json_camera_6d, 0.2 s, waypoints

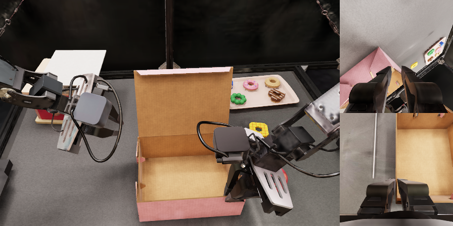R 109 153 507, -49 66 56, -7 -68 73, 3. L -110 29 584, 66 34 67, 26 -94 22, 15. Camera 530, 0 -73 -69
{"right": {"position": [0.109, 0.153, 0.507], "rotation": [-0.866, -0.320, -0.383, -0.075, -0.676, 0.734], "gripper": 0.003}, "left": {"position": [-0.110, 0.029, 0.584], "rotation": [-0.703, -0.025, 0.711, 0.255, -0.942, 0.220], "gripper": 0.015}}

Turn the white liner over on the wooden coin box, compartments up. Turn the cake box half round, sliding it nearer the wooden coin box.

{"right": {"position": [0.109, 0.153, 0.507], "rotation": [-0.867, -0.319, -0.382, -0.075, -0.675, 0.734], "gripper": 0.000}, "left": {"position": [-0.123, 0.028, 0.589], "rotation": [-0.701, -0.194, 0.687, 0.387, -0.912, 0.137], "gripper": 0.016}}
